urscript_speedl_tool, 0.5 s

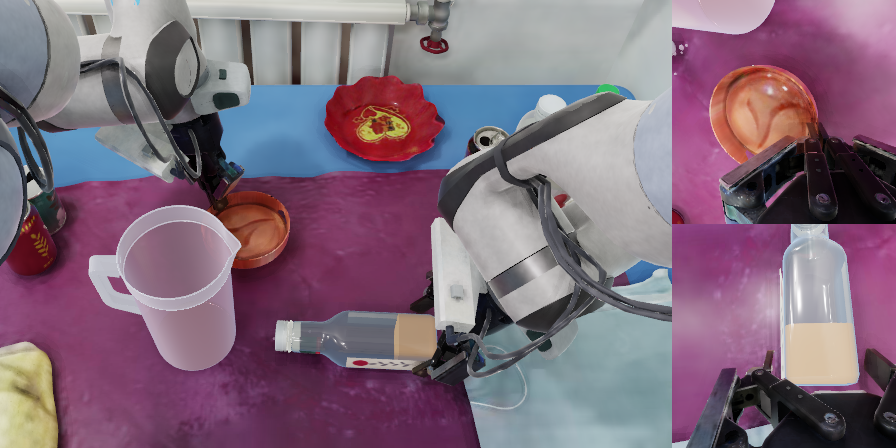R 139 818 405, -52 85 1, 3 1 100, 88. L -132 786 602, 18 97 -14, -76 23 61, 5. Camera 849, 4 81 58, 100 -4 0

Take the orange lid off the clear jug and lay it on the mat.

speedl(in_tool([0.000, 0.000, 0.000, 0.00, 0.00, 0.00]), a=5) # right
rq_move(0) # right
speedl(in_tool([0.000, 0.005, 0.025, 0.00, 0.00, 0.00]), a=5) # left
rq_move(255) # left
